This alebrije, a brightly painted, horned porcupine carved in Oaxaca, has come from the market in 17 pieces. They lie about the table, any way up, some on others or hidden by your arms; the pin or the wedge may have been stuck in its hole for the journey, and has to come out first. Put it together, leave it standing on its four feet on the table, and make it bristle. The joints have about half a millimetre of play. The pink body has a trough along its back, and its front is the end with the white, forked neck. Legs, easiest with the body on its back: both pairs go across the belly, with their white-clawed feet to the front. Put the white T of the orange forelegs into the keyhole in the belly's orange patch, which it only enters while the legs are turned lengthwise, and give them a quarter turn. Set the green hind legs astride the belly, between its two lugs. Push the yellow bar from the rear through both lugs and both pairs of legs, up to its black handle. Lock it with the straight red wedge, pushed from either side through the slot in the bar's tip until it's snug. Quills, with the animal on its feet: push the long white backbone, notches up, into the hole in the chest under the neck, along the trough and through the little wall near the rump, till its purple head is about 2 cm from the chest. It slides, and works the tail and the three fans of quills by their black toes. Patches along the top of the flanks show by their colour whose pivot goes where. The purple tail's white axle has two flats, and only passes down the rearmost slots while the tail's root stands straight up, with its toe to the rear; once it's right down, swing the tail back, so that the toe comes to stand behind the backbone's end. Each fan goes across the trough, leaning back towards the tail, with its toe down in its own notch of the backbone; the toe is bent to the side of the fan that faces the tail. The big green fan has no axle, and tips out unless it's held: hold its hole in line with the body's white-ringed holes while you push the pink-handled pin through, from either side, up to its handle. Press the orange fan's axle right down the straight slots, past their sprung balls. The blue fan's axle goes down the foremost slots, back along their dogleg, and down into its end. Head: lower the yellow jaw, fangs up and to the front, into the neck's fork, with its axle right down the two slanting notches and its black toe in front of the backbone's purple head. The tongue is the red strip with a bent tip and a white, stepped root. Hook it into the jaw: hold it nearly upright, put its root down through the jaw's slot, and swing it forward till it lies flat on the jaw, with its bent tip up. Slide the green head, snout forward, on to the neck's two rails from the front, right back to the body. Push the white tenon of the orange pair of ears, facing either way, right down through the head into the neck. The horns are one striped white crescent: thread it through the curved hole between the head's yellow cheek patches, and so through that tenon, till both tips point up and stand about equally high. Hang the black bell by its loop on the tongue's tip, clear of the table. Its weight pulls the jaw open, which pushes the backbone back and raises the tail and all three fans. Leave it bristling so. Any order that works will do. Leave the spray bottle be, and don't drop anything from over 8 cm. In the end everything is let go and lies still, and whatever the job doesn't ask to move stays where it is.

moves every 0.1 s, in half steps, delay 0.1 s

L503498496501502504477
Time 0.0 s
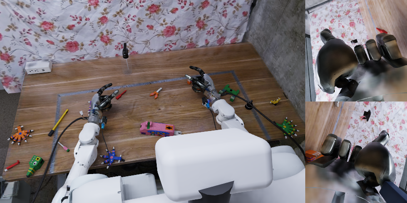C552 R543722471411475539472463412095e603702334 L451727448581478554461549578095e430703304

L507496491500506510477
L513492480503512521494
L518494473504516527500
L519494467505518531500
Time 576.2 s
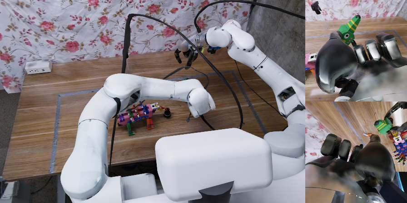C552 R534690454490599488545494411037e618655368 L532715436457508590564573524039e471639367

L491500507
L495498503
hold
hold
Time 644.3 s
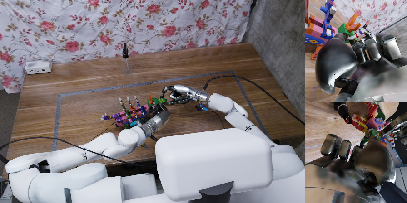C552 R511726429412534468535500406020e609698336 L499724418475524594596494527004e403672317

L498504502
L498504502
L498504500
L498504500
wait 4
L498502500498500500518
L498502500498500500518
L498502500500500500511
hold
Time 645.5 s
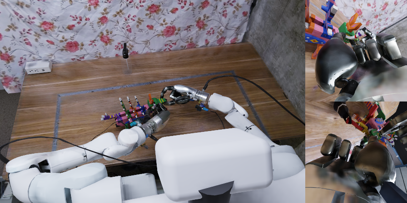C552 R511726429412534468534500406020e609698336 L498725418475525594596494527015e403672317

hold
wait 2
L500494500492502497500
L502492498487502494500
L506480499481502491500
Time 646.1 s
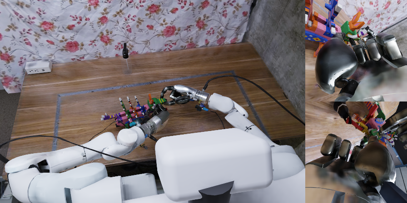C552 R511726429412534468534500406020e609698336 L498726418475529592596494528016e403671317

L509478497474502488500
L508472499474502488500
L506470501475502490500
L506470501474502488500
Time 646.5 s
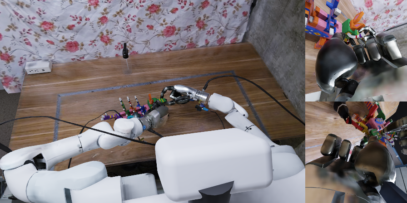C552 R511726429412534468534500406020e609698336 L498725416478550584595492529016e401666320

L506470503474502488500
L503470507475502490500
L503472505475502490500
L505472505474502488500e505486521
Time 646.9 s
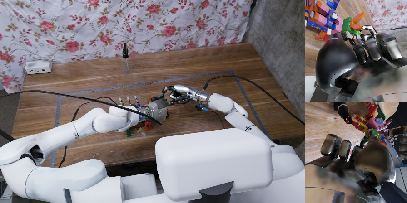C552 R511726429412534468534500406020e609698336 L499723414484568571595490531016e401661323

L505474507474500488500e507488523
L505476507474500488500
L506478503472502487500
L505474507474502488500
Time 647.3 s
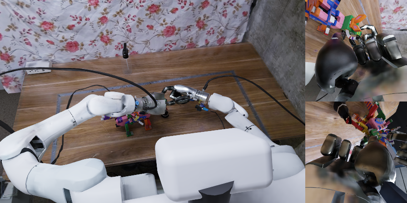C552 R511726429412534468534500406020e609698336 L499720414490584554594489533016e402658328

L505474509474500488500
L505476507477500490500
L505480509485502492500
L505486507493502495500
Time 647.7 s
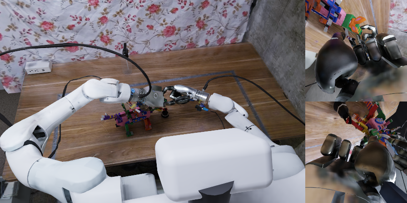C552 R511726429412534468534500406020e609698336 L499717414497593538593488536016e404655333

L506492503
L509494497
L509496495
L509496495
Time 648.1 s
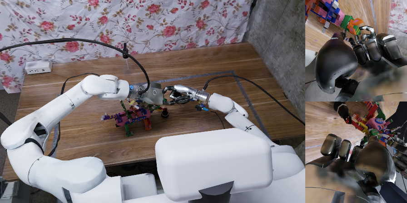C552 R511726429412534468534500406020e609698336 L499716415498593536592488536016e405654334

L509496495
L509496495
L505498495
L505498497
hold
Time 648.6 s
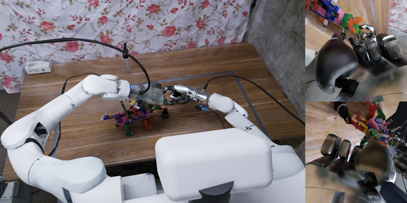C552 R511726429412534468534500406020e609698336 L499716415499593536593488536016e405654334

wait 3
L500502498506502503500
L500504498513502506500
L502506498519502507500
L501510496523502510500
